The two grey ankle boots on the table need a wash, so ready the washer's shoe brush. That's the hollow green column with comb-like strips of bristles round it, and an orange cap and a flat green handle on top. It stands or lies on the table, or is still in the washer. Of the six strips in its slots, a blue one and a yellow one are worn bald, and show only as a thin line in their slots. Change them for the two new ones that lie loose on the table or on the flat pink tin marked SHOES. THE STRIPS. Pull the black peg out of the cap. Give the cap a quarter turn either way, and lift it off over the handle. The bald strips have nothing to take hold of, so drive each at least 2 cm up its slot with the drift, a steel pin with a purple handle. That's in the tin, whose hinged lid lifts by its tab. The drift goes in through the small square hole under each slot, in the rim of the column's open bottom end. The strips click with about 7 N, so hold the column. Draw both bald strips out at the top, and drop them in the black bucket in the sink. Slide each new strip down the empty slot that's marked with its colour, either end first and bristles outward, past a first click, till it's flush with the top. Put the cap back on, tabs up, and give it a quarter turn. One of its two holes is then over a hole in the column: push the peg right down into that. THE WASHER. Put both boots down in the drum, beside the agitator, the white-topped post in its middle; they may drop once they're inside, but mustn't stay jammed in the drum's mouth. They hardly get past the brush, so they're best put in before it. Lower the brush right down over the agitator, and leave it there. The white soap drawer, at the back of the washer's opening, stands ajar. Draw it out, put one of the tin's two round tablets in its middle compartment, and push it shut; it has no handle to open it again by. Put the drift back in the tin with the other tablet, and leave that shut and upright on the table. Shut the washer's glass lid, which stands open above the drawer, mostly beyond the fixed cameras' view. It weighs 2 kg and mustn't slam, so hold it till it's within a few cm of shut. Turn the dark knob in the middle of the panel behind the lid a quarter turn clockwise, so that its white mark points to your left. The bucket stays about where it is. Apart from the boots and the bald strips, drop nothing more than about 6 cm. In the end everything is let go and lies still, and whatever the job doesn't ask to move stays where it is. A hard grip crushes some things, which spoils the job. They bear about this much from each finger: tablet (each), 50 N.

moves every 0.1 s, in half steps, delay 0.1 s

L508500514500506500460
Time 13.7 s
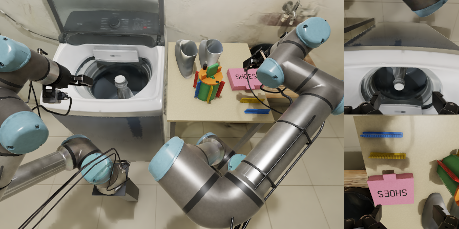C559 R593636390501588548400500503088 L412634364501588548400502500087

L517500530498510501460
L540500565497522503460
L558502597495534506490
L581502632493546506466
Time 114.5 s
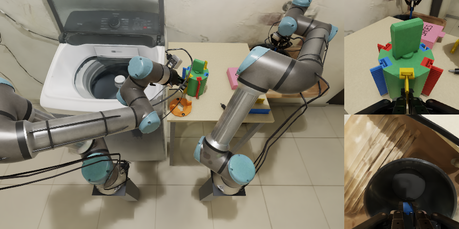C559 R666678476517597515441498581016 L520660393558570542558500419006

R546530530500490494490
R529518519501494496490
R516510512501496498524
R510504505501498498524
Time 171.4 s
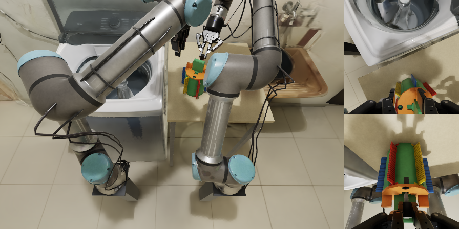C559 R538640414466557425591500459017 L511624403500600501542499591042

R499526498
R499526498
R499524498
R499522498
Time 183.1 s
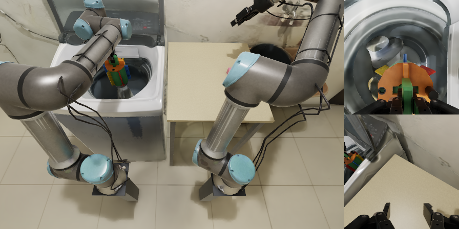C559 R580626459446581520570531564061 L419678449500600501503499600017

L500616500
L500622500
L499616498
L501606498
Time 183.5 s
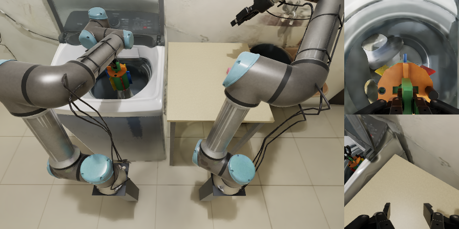C559 R580626459446581520570531564061 L419691449500600501503499600017

L501586498
L501568498
L501548498
L501534498
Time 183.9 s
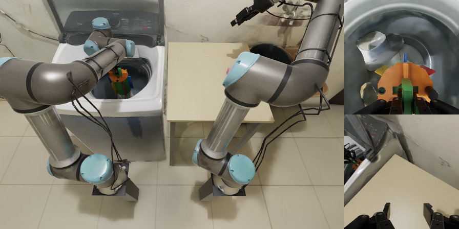C559 R580626459446581520570531564061 L419701449500600501503499600017

L501522498498500501514
L501514498498500501513
L502510499498500501513
L500508500498500501513
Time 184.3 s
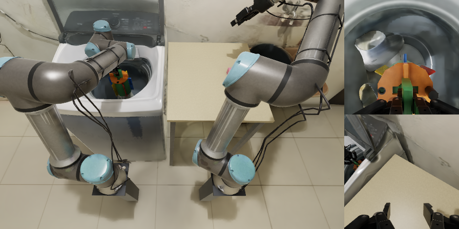C559 R580626459446581520570531564061 L419704449500600501503499600017

L502506499498500501512
L502506499
hold
hold
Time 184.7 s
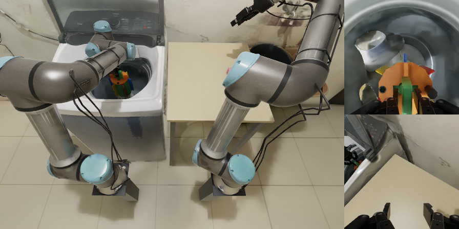C559 R580626459446581520570531564061 L419704449500600500503500600030

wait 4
R493496506508494498500 L498482501
R487492512515488495500 L498464501
R470478526535474492500 L496424495502498499540
R453464539553462488500 L493388490501496498540
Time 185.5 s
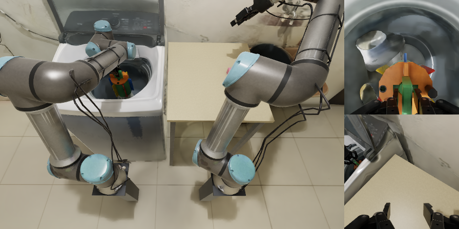C559 R580626460446581521569529566061 L419703449500600500503500600030

R431448554576444482500 L473362458507480494540
R415436565591432477500 L455346426509466489540
R402426571604424471500 L436344396514452483536
R394420571612420469500 L423346375515444481520
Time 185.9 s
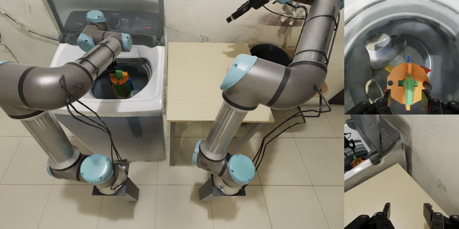C559 R573621466445577532554504584061 L416688445502600502496498600063

R387416569615418466500 L417350360517438478505
R385414568618418463500 L413352355517436478506
R383412562620418460500 L412354351517434478500
R380412559619420458500 L411354349517432478500
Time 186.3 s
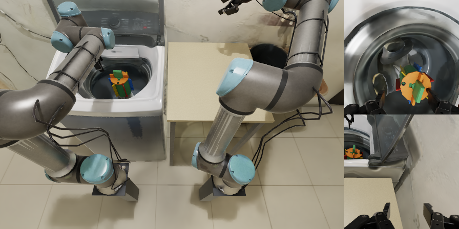C559 R560612475442566547521456587061 L406670430509599510471493596076

R378412553620422456500 L411354349517432478500
R377412549622424453500 L411354349518432478500
R378416545622426453500 L411354349518432478500
R377416541624428453500 L411354349518432478500
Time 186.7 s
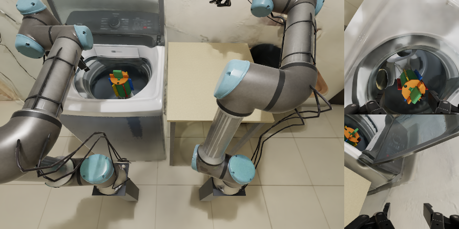C559 R546601482435551556485418556061 L395652412513597520445490583076

R377418535624432453500 L411354347518432478500
R376418531626434452500 L411354349518434478500
R374418525628436453500 L411352349518434478500
R375420521628438453500 L411352349518434478500
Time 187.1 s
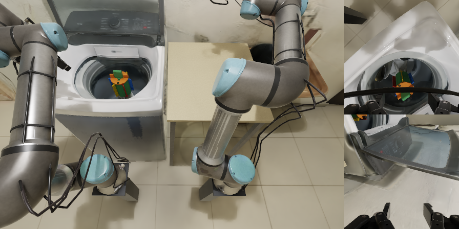C559 R531591487426534558459409501061 L384634394515594531423491563076

R374422517631440455500 L413356355517434478500
R374424512631442457500 L417360360517436480500
R382432510626448460500 L427378376516444483500
R389438506618452463500 L436394392514452485500
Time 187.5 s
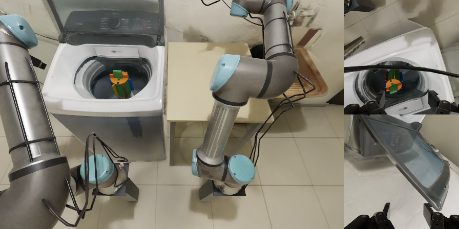C559 R516582489417519552450433445061 L373617377513590542408495539076

R409450502600462470500 L452418416511464488500
R425460499582468475500 L465438437508472491500
R443470498562476484500 L477460459505482494500
R458478498544482487500 L489476476503490497500
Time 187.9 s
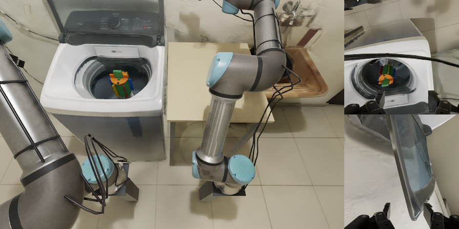C559 R505575490410510543456471415061 L367606366510587548403498523076

R473486500529490491500 L494486487501494498500
R483492499517494495500 L498494494
R491496498510496497500 L499496496
R496496499
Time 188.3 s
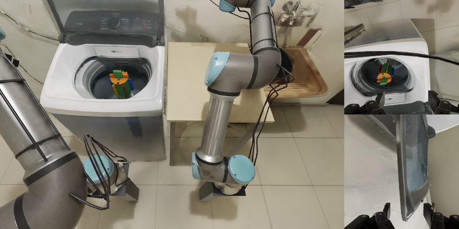C559 R501573490409508540460485410061 L366604364509587549402499520076

hold
hold
hold
hold
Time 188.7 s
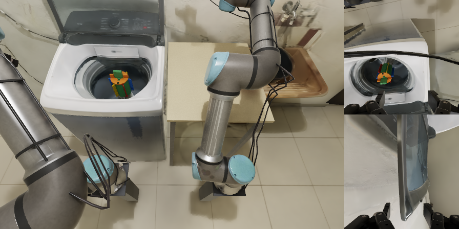C559 R500573490408507539460487409061 L366604363509587549402500519076

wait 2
R486502502
R473504506
R449504511
R430504517
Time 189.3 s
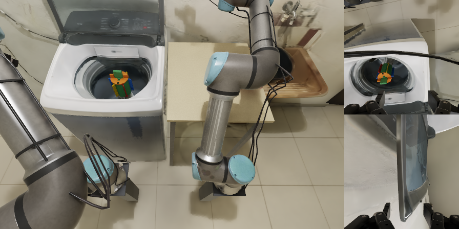C559 R499573490408507539461487409061 L366604363509587549402500519076

R426504518
R427504520
R433504520
R437504521
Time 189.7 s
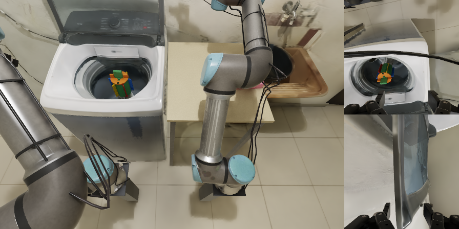C559 R490574492408507539461487409061 L366604363509587549402500519076

R447504518
R455504516
R468504512
R478502509
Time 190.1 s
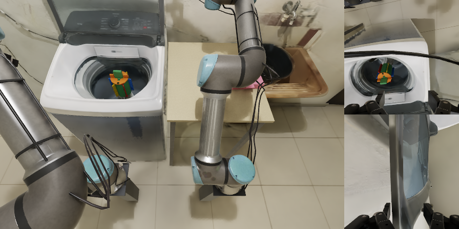C559 R484574494408507539461487409061 L366604363509587549402500519076

R487502506498502501469
R495502504498502501469
R498498488505500496469
R500496471511500495490
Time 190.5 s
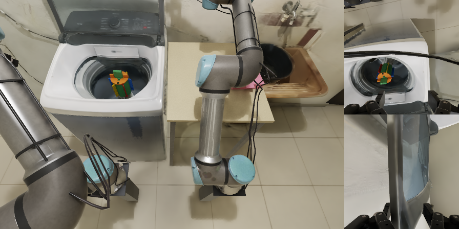C559 R482574495408507539460487409053 L366604363509587549402500519076

R500494450518498490484
R499490434523498487500
R498490423527496486500
R499490419528496483500
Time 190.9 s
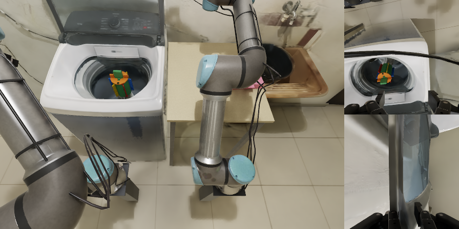C559 R482574491408508539460493408030 L366604363509587549402500519076

R499494413530496483500
R499496406530496483500
R499502398534496481500
R499506392535496479500
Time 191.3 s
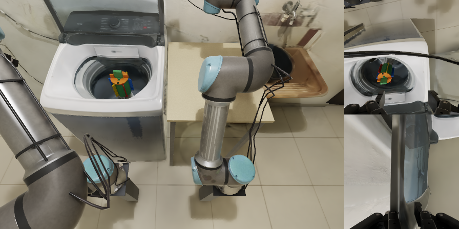C559 R481574481408510539462507408030 L366604363509587549402500519076

R500514381539494478500
R500520373541494475500
R499530358546492474500
R500540348550492471500
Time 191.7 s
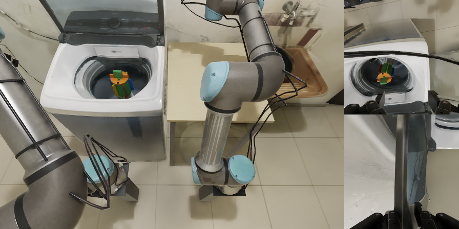C559 R481575467408512538466525409030 L366604363509587549402500519076

R500554339552490470500
R501566335553490468500
R501580335553488468500
R501592337553488468500
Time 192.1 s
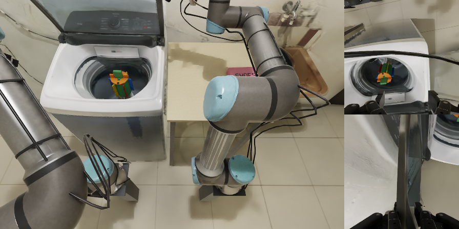C559 R481581449409516537474547416030 L366604363509587549402500519076

R501604343553488468500
R503614349553488468500
R501624358552488470500
R502632366552488470500
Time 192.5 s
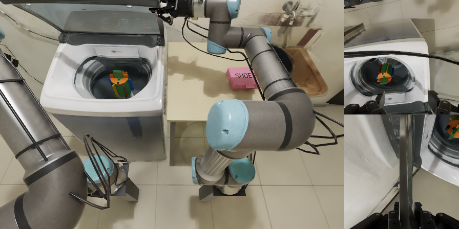C559 R481593430409520536486567428030 L366604363509587549402500519076

R503642376552486470500
R503648384552486470500
R502656395550486471500
R503660405550484471500
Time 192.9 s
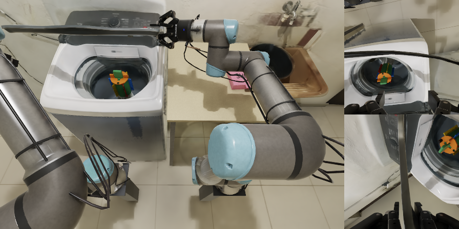C559 R481609414410524536499582443030 L366604363509587549402500519076

R503658420548484471500
R502654430546484472500
R502642445543486475500
R503630455537488478500
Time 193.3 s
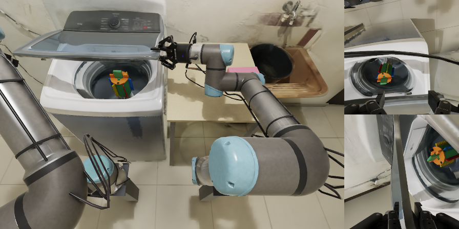C559 R481629404410527535513591461030 L366604363509587549402500519076

R502616466534488480500
R502604472530490483500
R503592480526490484500
R502584485525490486500
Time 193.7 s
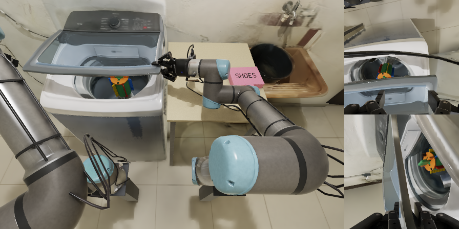C559 R481644400411530535522594475030 L366604363509587549402500519076

R505574488521492487500
R506566492520492490500
R511558495518494490500
R513552496517494493500
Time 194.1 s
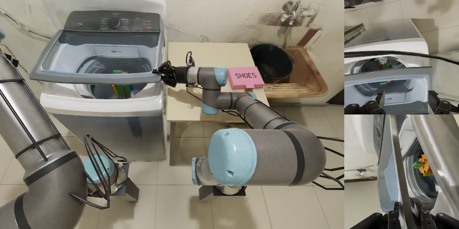C559 R482653399412532534528595484030 L366604363509587549402500519076

R514546498515494494500
R514540498513494494500
R514536498513496494500
R512532498512496497500
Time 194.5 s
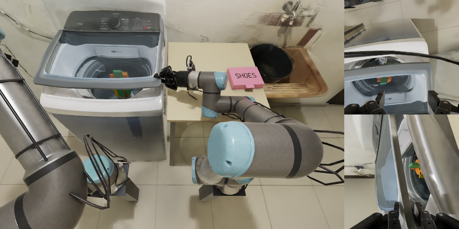C559 R483659399412533534532594491030 L366604363509587549402500519076

R515530500512496497500
R515528500510496497500
R521522500508498498500
R525516499506498498500
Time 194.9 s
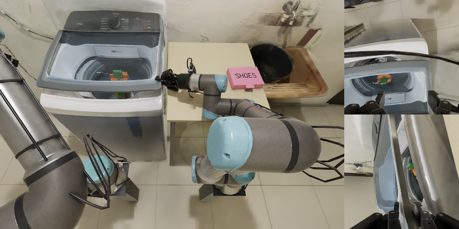C559 R485663399412533534533594495030 L366604363509587549402500519076

R531510499
R535504498
R549492490
R564482483
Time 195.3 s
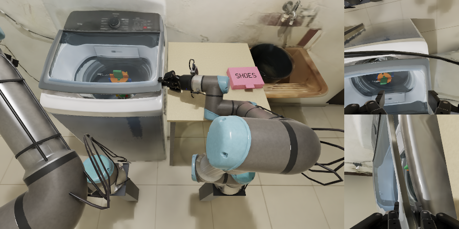C559 R488665399412533534534594497030 L366604363509587549402500519076

R565482481
R561482480
R544486485
R528492490
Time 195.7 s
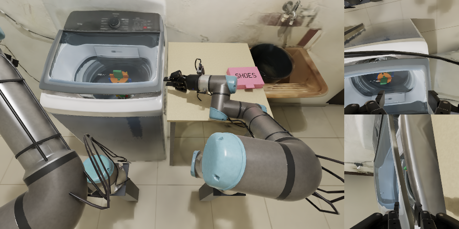C559 R495663397412533534534594497030 L366604363509587549402500519076

R515496494
R507498496
R503498497
hold
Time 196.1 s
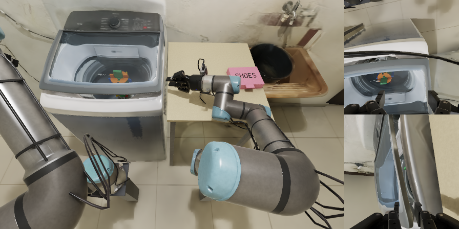C559 R498662396412533534534594497030 L366604363509587549402500519076

hold
hold
hold
hold
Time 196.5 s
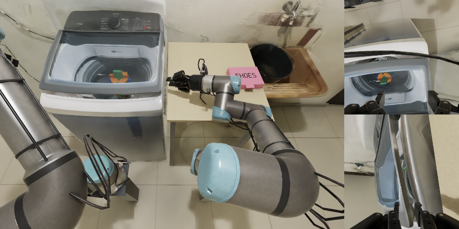C559 R498662396412533534534594497030 L366604363509587549402500519076

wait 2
R508490498500500500540 L506504515500498500500
R515478495500500500540 L511508530499496498500
R532452488500500500540 L526518567497490497500
R549426483500500500540 L538526599496486495500
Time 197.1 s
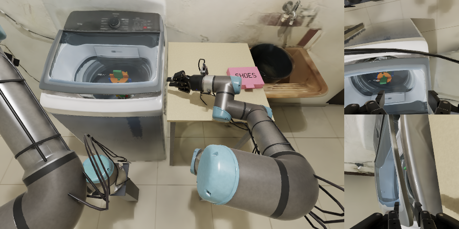C559 R499661395412533534534594497037 L366604365509587549402500519076

R556414479500500500526 L554536638494480493500
R558408477500500500511 L565544669493474492500
R548422477 L574550691491470490500
R538436480 L579554702491468490500
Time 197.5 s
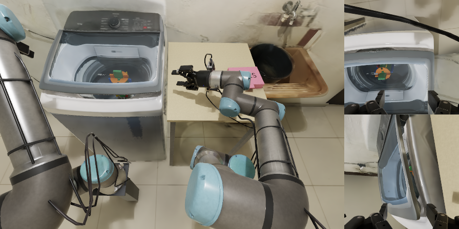C559 R505652394412533534534594497070 L371608380508587548401503511076

R525456486 L583554709491468490500
R514472492 L586556710491468490500
R507484496 L586556712491468490500
R503492497 L586554712493468490500
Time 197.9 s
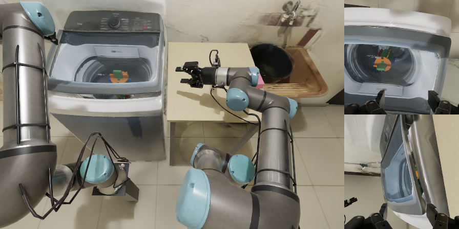C559 R509646392412533534534594497070 L381614404505589545400507497076

R502494499 L586554712491468490500
R502496499 L586554712490468488500
L584554713490468488500
L584554713490468488500
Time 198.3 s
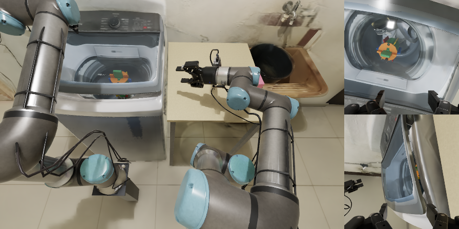C559 R509646392412533534534594497070 L391621430503591542402511483076

L584556711491468490500
L584556711491468490500
L584556711491468490500
L584556713491468490500
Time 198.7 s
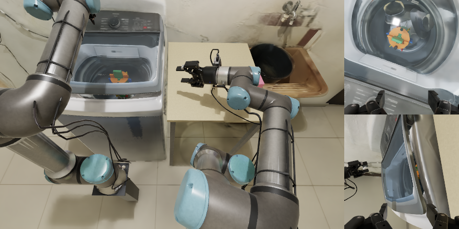C559 R509645392412533534534594497070 L400627455502592539406515470076

L582556705491468490500
L580556699491468490500
L571550675493472492500
L562544653493476492500
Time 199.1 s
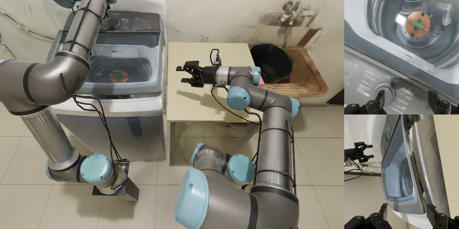C559 R509645392412533534534594497070 L410633480501593536411517457076

L547534617494482495500
L536526587496486495500
L523518556497492497500
L514512533
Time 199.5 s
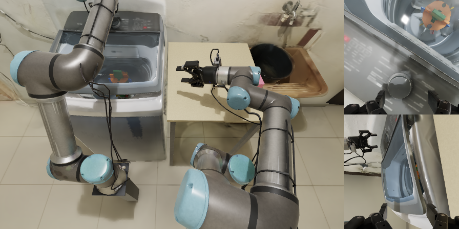C559 R509645392412533534534594497070 L416637496501594534416519449076

L510508518
L505506509
L504504505
L502504501
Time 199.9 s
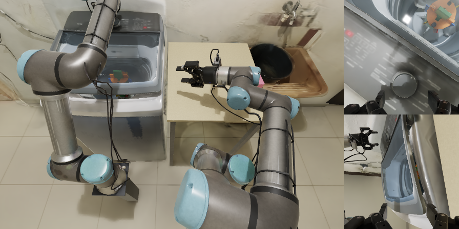C559 R509645392412533534534594497070 L417638499501594533417519448076

hold
hold
hold
hold
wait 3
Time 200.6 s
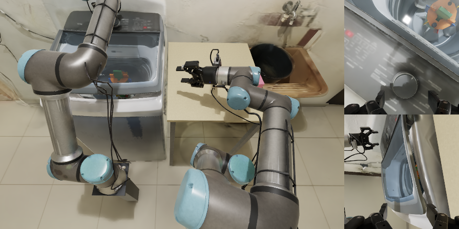C559 R509645392412533534534594497070 L418639499501594533417519448076

L500512506
L499526511
L499546517
L501562523
